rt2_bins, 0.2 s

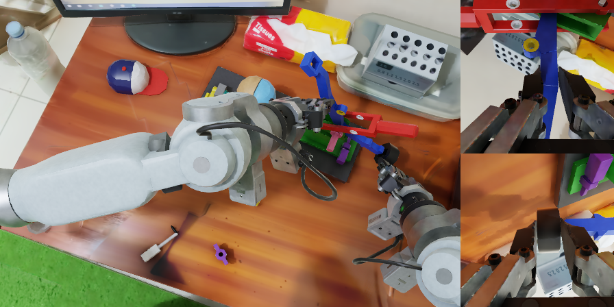R 548 -194 73, 67 22 -71, 10 92 38, 20. L 577 -50 183, 67 -43 -60, 9 85 -51, 16. Camera 240 4 842, 29 10 -95, 32 -95 0

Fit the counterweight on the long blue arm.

0 128 131 129 128 128 128 255 128 128 128 128 128 128 255
